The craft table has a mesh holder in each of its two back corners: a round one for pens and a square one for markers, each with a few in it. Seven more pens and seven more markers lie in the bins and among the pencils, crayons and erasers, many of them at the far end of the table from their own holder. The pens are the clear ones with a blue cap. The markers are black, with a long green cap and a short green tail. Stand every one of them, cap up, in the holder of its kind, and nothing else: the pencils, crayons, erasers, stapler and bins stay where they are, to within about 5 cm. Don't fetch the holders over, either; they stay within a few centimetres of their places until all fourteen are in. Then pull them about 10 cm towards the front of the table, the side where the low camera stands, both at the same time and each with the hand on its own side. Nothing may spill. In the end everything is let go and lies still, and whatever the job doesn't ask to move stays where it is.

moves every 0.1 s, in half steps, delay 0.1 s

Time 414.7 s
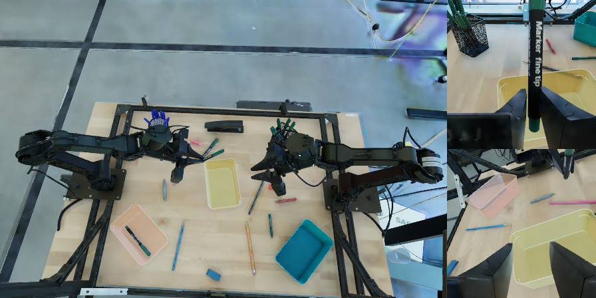C564 R525708328413548490506530595028 L483717341590543493492500400010

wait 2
R475486517512500507500
R421454558537502522500
R380432590558504531500
R398442581551506526500
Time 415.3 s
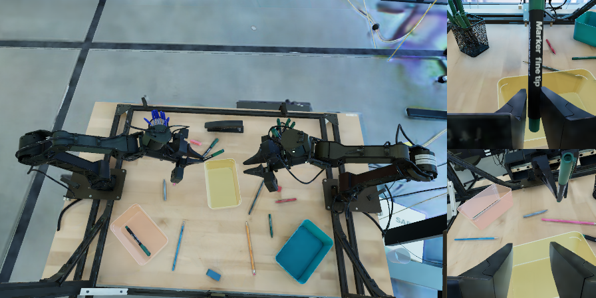C564 R515703335409541497504516599028 L483717341590543493493500400010

R450474540525504513500
R488494511504502504500
hold
hold
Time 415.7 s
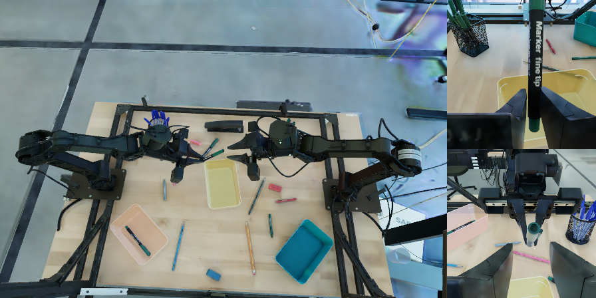C564 R505698344406533505506499600028 L483717341590543493493500400010

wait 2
R490502502
R480506505
R474506505
R474506505
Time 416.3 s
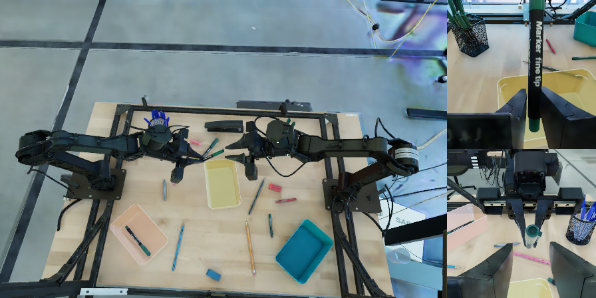C564 R503699344406533505506499600028 L483717341590543493493500400010

R474506505
R474506503
R474506501
R474506501
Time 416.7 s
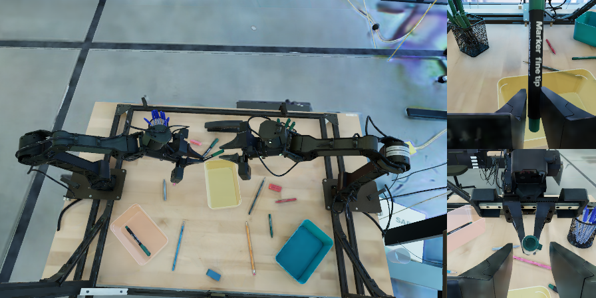C564 R498700345406533505505500600028 L483717341590543493493500400010

R484504501
R488502503502500500494
R488504503500500500494
R492502500500500500474
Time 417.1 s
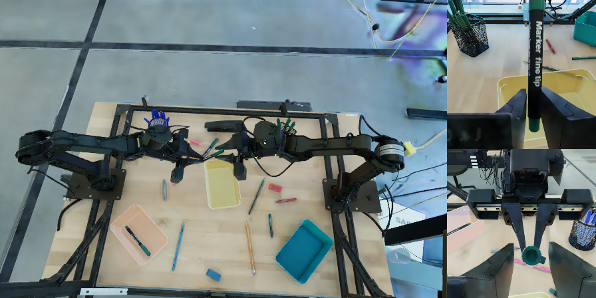C564 R495701345406533505505500600024 L483717341590543493493500400010

R496498500500500500477
R498498500500500500489
R500498500500500500491
R500498500500500500491 L500502500500502500520
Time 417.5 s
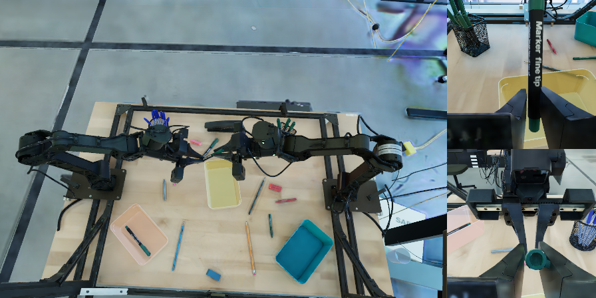C564 R494702345406533505505500600010 L483717342590543494493500400010

R498498500500500500491 L500500500500500500520
L500500500500500500516
L500500500
hold
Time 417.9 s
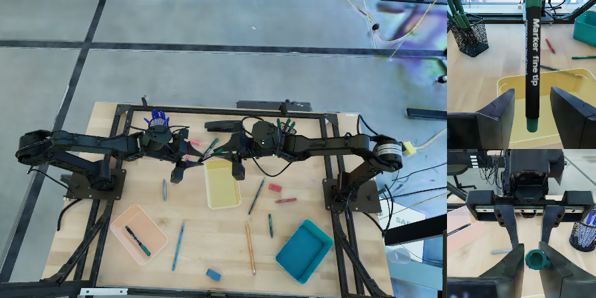C564 R494701345406533505505500600010 L483718341590543493492500400028

hold
R506490500 L494490500
R510480500 L490478500
R512474501 L488472501
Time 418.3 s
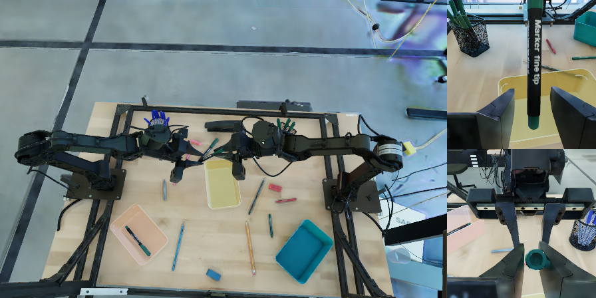C564 R495701345406534505505500600010 L483716342590543493493500400028

R512472501 L488474501
R512472499 L488474501
R514470499 L488474501
R508482500 L492482500
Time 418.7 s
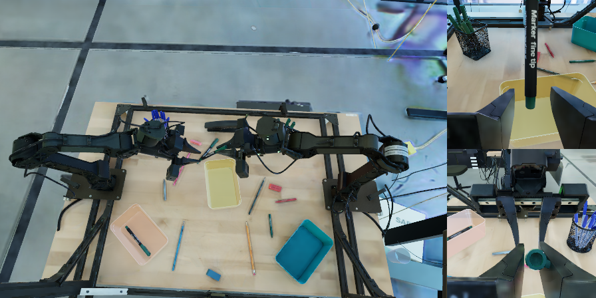C564 R497695345406534505505500600010 L480711342590543493493500400028

R502494500 L498494500
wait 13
R502500504
R509500514500504496491
R520500531498510492491
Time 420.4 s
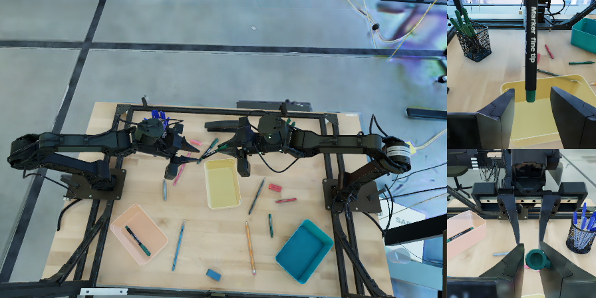C564 R498694346406534505506500600010 L480710342590543493493500400028

R534498546497516488491
R545498558495520486491
R557498565495524482491
R569498567493526480491
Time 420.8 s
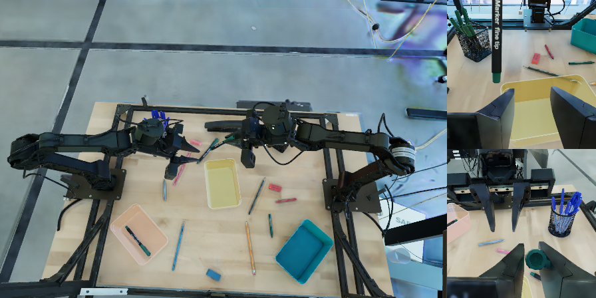C564 R505694355411542514516501599010 L480710342590543493493500400028

R583498568491530478491
R595500565491532476491
R605498559489532475491
R614498549489532475491
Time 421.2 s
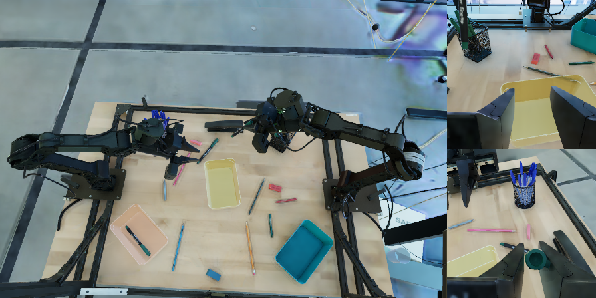C564 R523694368423557529536502593010 L480710342590543493493500400028

R620496538487532477491
R621498526487532477491
R621498516487532477491
R616498504487528479491
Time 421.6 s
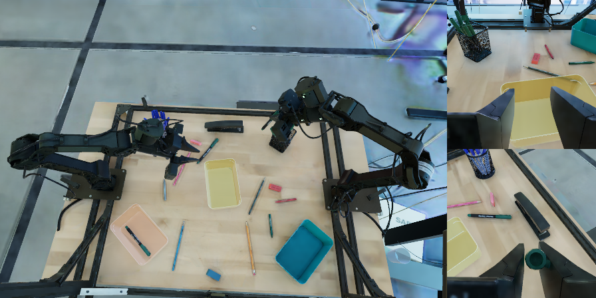C564 R550693375444573539559502581010 L480710342590543493493500400028

R608496495487526483491
R597498487487524485491
R583498484489520486491
R567498485491518488491
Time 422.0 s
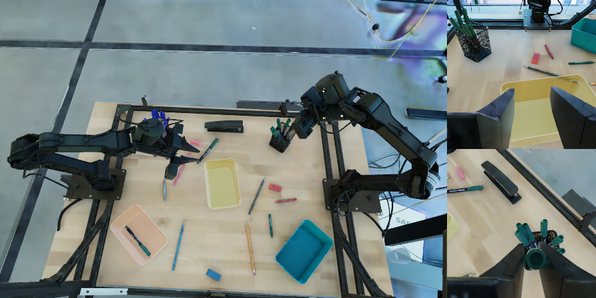C564 R568692374458582540570501571010 L480710342590543493493500400028

R549496486494512492491
R528498491496506494491
R512498497
hold
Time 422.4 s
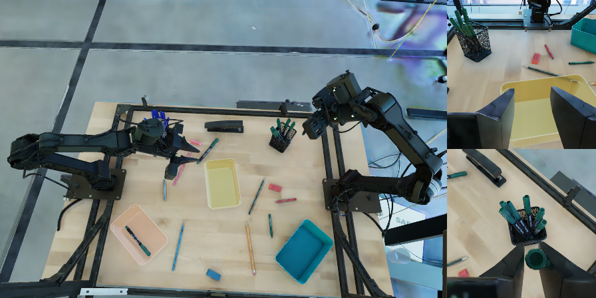C564 R577692372466585539575500566010 L480710342590543493493500400028

hold
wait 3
L500502500498500502500
L504506504494496506500
L513510511491492512500
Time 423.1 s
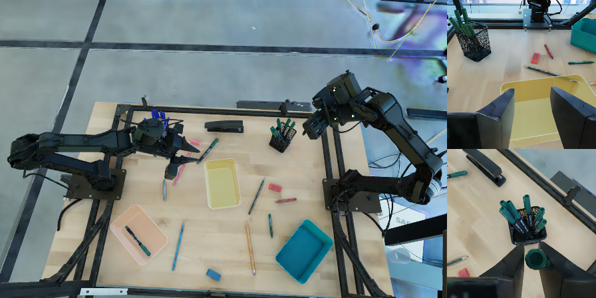C564 R577691371466585539575500566010 L480710342590543493493499400028

L519518517485488521500
L519524523481484529500
L521530527478480533500
L522534531476476537500
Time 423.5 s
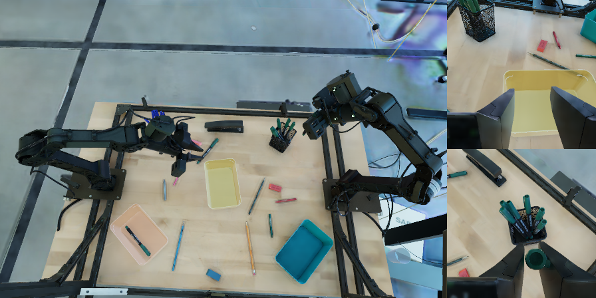C564 R577691371466585539575500566010 L483714345582556495503488401028

L520540533476472541500
L514542531476470545500
L510544534476468547500
L506546534478466547500
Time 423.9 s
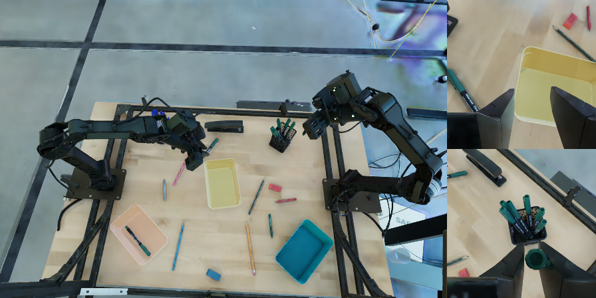C564 R577691371466585539575500566010 L487721351563578499527477407028

L502544532480466547500
L497544528482466545500
L489540529486466545500
L487538527488466543500
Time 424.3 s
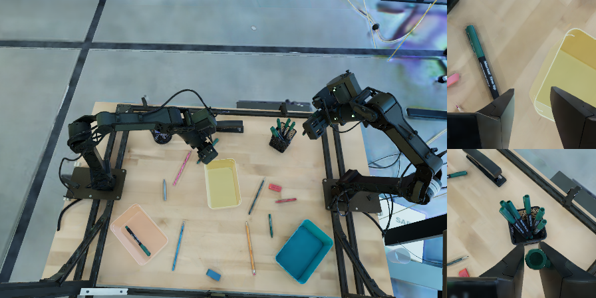C564 R577691371466585539575500566010 L487731358532595499558480421028

L485532523490470541500
L485530519494474536500
L485524515496478532500
L487518513497482526500
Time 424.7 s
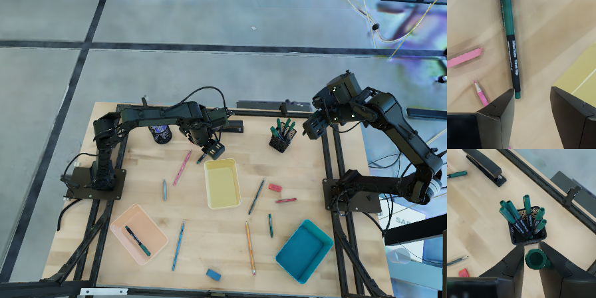C564 R577691371466585539575500566010 L484736362509600499574493433028

L488512509497486518500
L492508506498492510500
L496504502
hold
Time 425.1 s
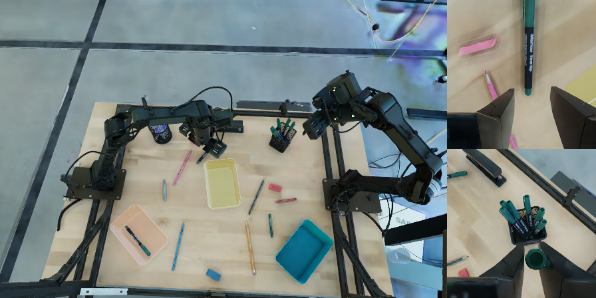C564 R577691371466585539575500566010 L482738363498600498579500439028

hold
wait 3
R492500506 L500512500
R483500515 L500524500
R479500521 L500530498
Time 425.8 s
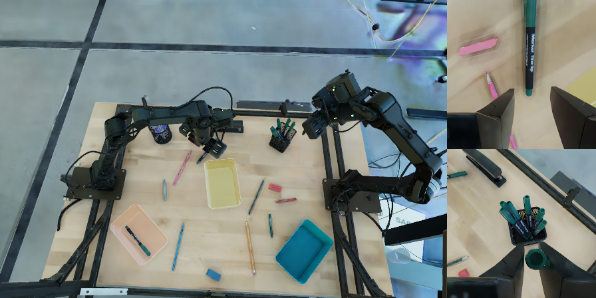C564 R576692373466585539575500566010 L482740363498600498579501439028

R479500521 L500530500
R479502521 L500530500
R479504521 L500530500
R481508519 L502530500
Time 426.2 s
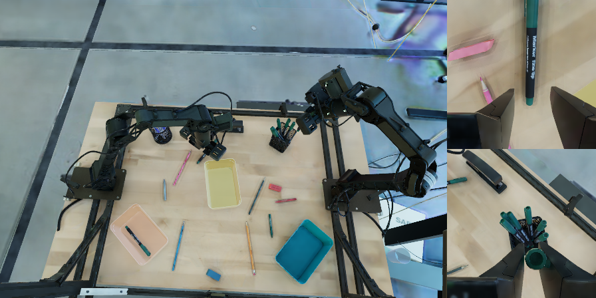C564 R572692376466585539575500566010 L482746363497600498580501439028

R481510517 L500528500
R483514517 L500528500
R485518517 L498530498
R487522513 L500532498
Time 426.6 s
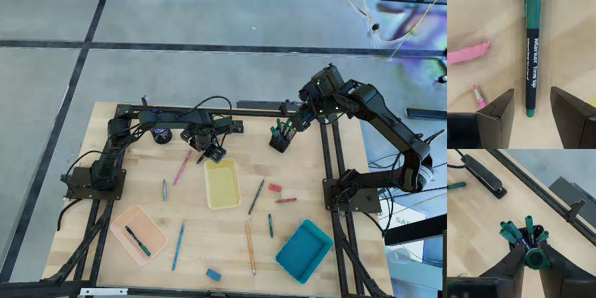C564 R568694380466585539575500566010 L482751363497600498580501439028

R490526510 L500530500
R494528508 L500524500
R496528504 L498520500
R498528500 L500516500
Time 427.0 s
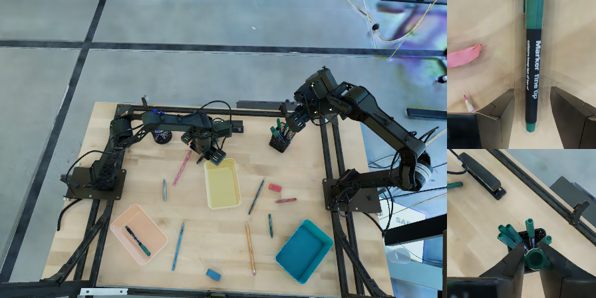C564 R567699381466585539575500566010 L482757363497600498579501439028

R500528500 L500516500
R500528498502502500491 L498510500
R500528496 L498504500
R498528494504500498491 L500500500500500500472
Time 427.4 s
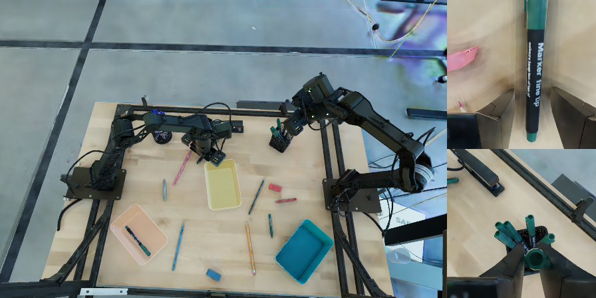C564 R566705381466585540575499566010 L482759363497600498580501439028

R500528494506500498491 L500500500500500500472
R498528494506500498491 L500500500500500500485
R498528494506500498491 L500500500500500500491
R498528492 L500490500500500500491
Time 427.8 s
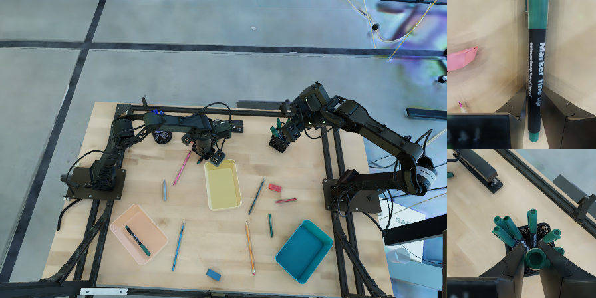C564 R566711380467584543575495566010 L482759363497600498580501439011

R498528492506500498491 L500480500500500500491
R498528492 L500474500
R498526494506502498491 L500472498
R500526494506502498491 L500472500
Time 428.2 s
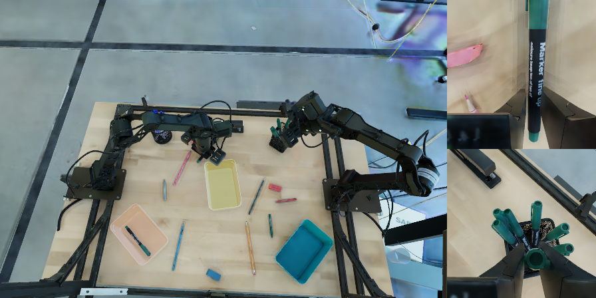C564 R566717378468583546575492566010 L482755363497600498579501439011

R498526492506500498491 L502472500
R498528494506500498491 L500474500
R498528494 L500474500
R498528494506500500491 L500472500
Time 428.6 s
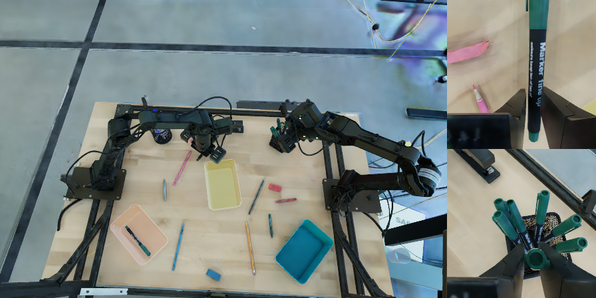C564 R565721377470582549575488565010 L482750363497600498579501439011

R500528494506500498491 L502472500
R500526496 L502472500
R500522496504500500491 L500474500
R500518498 L500474500
